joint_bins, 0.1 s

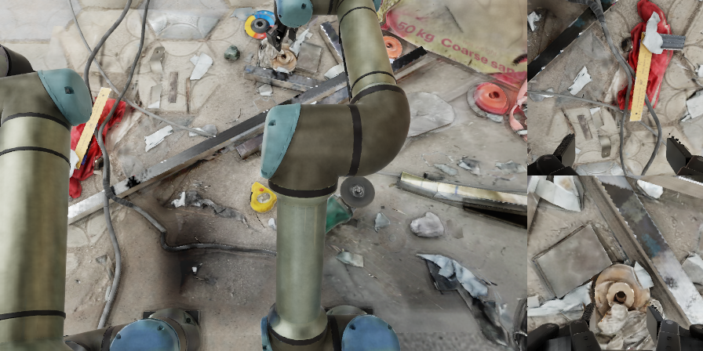R joints 90 -40 52 -103 -90 -43, 809 -88 88, 0 0 -100, -68 73 0, 54. L joints 101 -96 102 -116 -98 22, 499 405 327, 34 -7 -94, 21 98 0, 88. Camera 82 -3 974, 33 -2 -94, -2 -100 1

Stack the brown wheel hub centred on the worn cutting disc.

128 130 131 123 128 128 156 128 128 128 128 128 128 254
